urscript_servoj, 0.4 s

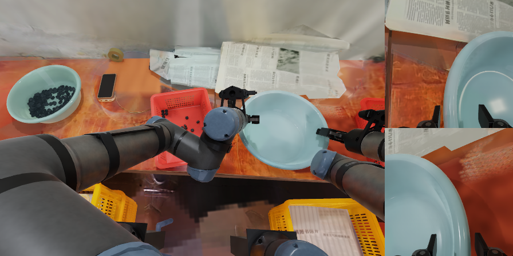R joints -113 -95 -143 -2 113 -4, 402 -457 98, 57 18 -80, -14 -94 -31, 48. L joints -118 -104 -129 -1 87 -27, 441 -154 123, 50 -33 -80, -14 -94 31, 48. Camera 73 -13 761, 45 5 -89, 5 -100 -3
servoj([-1.9790, -1.6578, -2.5031, -0.0352, 1.9767, -0.0688]) # right
rq_move(115) # right
servoj([-2.0573, -1.8086, -2.2498, -0.0116, 1.5122, -0.4654]) # left
rq_move(115) # left

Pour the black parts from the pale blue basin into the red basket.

servoj([-2.0173, -1.4846, -2.4691, -0.2552, 1.9956, -0.1053]) # right
servoj([-1.9624, -1.4300, -2.0970, -0.7228, 1.5177, -0.3837]) # left
rq_move(116) # left
